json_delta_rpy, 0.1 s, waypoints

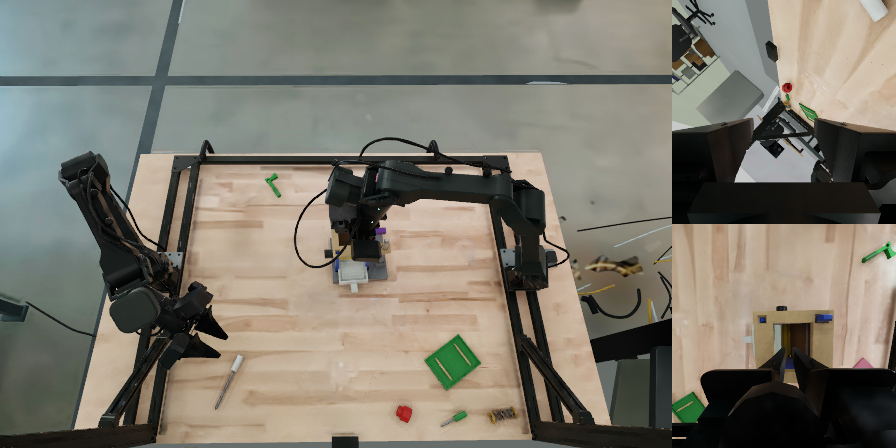R 71 -24 162, -2 25 -97, 100 5 -1, 8. L -182 265 163, -43 -79 -44, 74 -3 -67, 51. Camera -302 28 1027, 42 -1 -91, 0 -100 1

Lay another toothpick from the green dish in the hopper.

{"right": {"position": {"x": -25.5, "y": -9.8, "z": 11.8}, "rotation": {"roll": -1.4, "pitch": 1.2, "yaw": -5.0}}, "left": {"position": {"x": -0.3, "y": 0.2, "z": -0.4}, "rotation": {"roll": -0.6, "pitch": 0.0, "yaw": 0.7}, "grip": 0.65}}
